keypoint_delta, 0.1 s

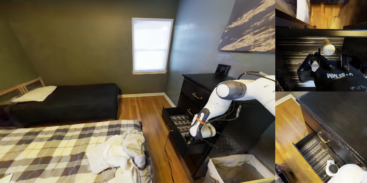R 531 867 602, 0 100 2, -99 0 -13, 66. Camera 333, 0 46 89, 100 0 0

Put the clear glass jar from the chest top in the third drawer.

R501416493504501495496500494
